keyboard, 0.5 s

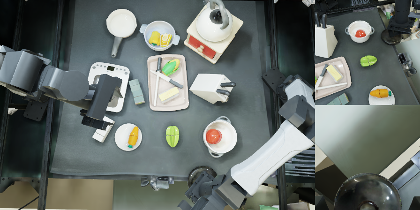R 167 863 -118, -18 97 -18, -72 0 70, 36. L -118 636 104, 71 67 -21, -29 0 -96, 74. Camera 896, 0 98 18, 100 0 0

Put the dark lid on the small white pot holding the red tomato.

R> d2 r27 w4 e1 x36
